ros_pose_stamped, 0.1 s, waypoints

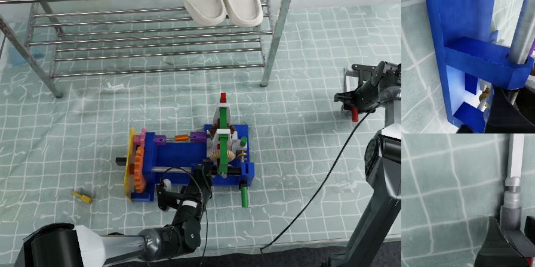R 462 -464 23, 14 -2 -99, -19 -98 0, 35. L 266 -23 86, 80 -30 -52, 53 -3 84, 21. Camera -8 -1 899, 43 -1 -90, -5 -100 -1
right_pose: {position: {x: 0.4622, y: -0.4636, z: 0.0230}, orientation: {x: 0.993, y: -0.093, z: 0.071, w: 0.005}}
right_gripper: {position: 0.0350}
left_pose: {position: {x: 0.2662, y: -0.0229, z: 0.0862}, orientation: {x: 0.675, y: 0.551, z: 0.248, w: 0.423}}
left_gripper: {position: 0.0209}

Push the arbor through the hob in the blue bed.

right_pose: {position: {x: 0.4634, y: -0.4622, z: 0.0185}, orientation: {x: 0.994, y: -0.091, z: 0.068, w: 0.010}}
right_gripper: {position: 0.0358}
left_pose: {position: {x: 0.2662, y: -0.0233, z: 0.0867}, orientation: {x: 0.676, y: 0.552, z: 0.254, w: 0.417}}
left_gripper: {position: 0.0000}
